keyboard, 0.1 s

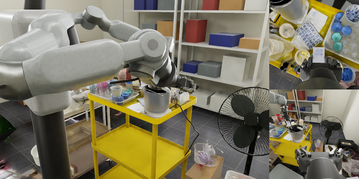R 147 263 707, 39 57 72, 89 -3 -45, 89. L 64 464 1353, -3 99 -10, -96 0 28, 50. Camera 536, 0 34 94, 100 0 0

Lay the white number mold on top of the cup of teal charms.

L> f1 w2 x5
